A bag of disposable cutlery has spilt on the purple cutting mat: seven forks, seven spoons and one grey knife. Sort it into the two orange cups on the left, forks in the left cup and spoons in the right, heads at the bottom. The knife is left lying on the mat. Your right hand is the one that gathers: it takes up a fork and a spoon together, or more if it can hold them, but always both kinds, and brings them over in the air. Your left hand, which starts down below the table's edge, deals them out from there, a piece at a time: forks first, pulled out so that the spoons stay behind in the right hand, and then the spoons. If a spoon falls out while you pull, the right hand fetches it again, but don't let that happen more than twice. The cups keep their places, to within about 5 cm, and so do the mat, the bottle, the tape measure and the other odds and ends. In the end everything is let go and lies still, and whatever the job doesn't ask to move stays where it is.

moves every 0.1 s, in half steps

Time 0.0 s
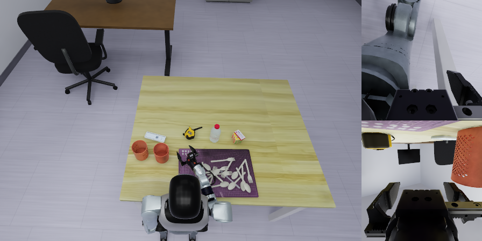C555 R503772392448506585415499448080e541771310 L455861312496593538402503480080e462773295

R510514498494492489460
R519526495487482479460
R532532492481478472460
R539532490479478474476
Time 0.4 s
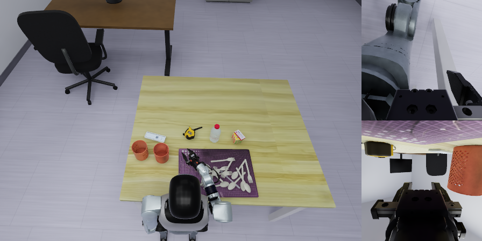C555 R506777391441520578421506439031e546771312 L455861312496593538402503480080e462773295

R552532490477482473489
R561530489475486472500
R573526488472490473500
R579522488472494475500
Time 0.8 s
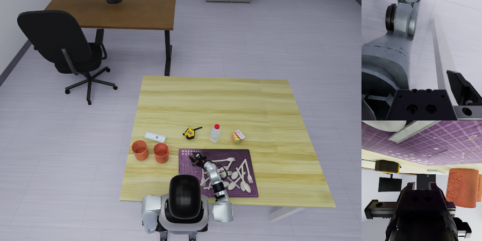C555 R516784388439542567429510430024e555768315 L455861312496593538402503480080e462773295

R557510494480498485500
R560506493482500486500
R571506491481502483500
R573502492483502484500
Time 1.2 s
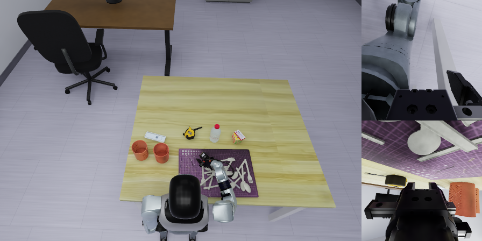C555 R527787386444558559432509427024e562765316 L455861312496593538402503480080e462773295

R571498491482504486500
R579496488480508485500
R581494489482508486500
R582492487481510488500
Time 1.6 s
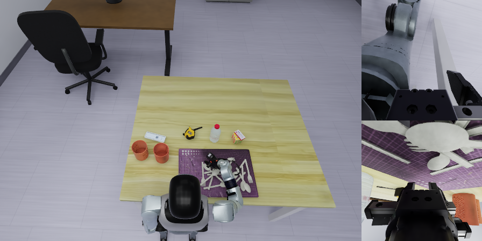C555 R539788383451570552432507427024e569760317 L455861312496593538402503480080e462773295

R584490486481512488500
R587490485480514485500
R588488483481516488500
R589486479481518488500
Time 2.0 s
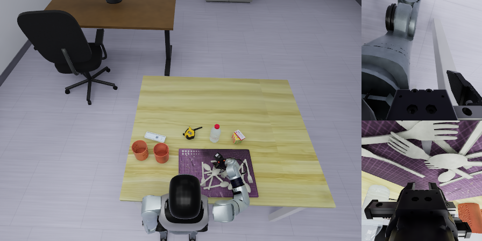C555 R552788379461580545429505430024e575755316 L455861312496593538402503480080e462773295

R587486479481520490500
R588480477482522490500
R587480474484524491500
R586478471484524491500
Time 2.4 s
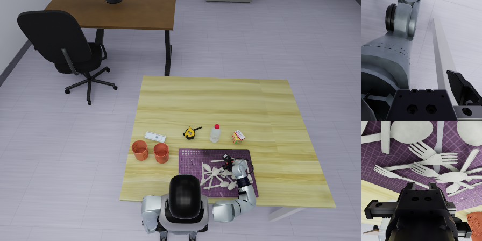C555 R566787373471588538423502436024e580750315 L455861312495593538402503480080e462773295

R585482469486526492500
R584484466485528494500
R574486469489526495500
R556484480493522497500
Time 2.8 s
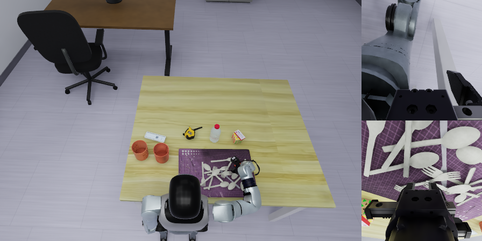C555 R577787367479593531417500445024e583746312 L455861312495593538402503480080e462773295

R546484483496520498500
R546482485496520498500
R543482486497518497500
R540482489499518497500
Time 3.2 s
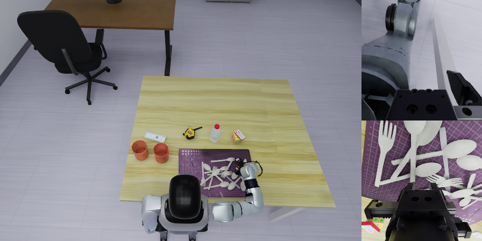C555 R582786364483594528413499451024e584744310 L455861312495593538402503480080e462773295

R534484491501516498500
R532482492500514500500
R531482494501514498500
R532482492501514498500
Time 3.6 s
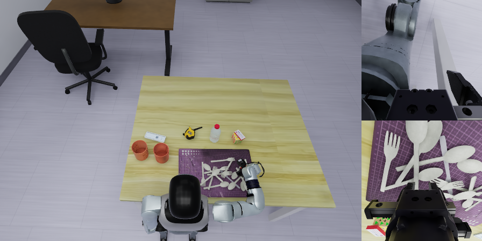C555 R585786362484595526411498455024e585743309 L455861312495593538402503480080e462773295

R531484494501514498500
R528482497503512499500
R522484500503510499500
R519484502504508500500
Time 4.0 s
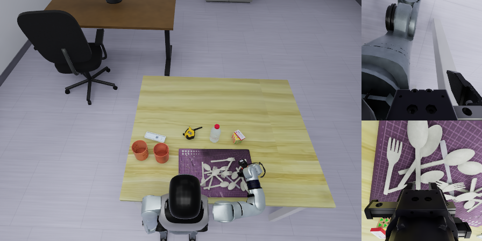C555 R586786360485596526410498457024e585742309 L455861312495593538402503480080e462773295

R518484503504508500500
R518484503505508498500
R520484504505508498500
R514488504503506499500
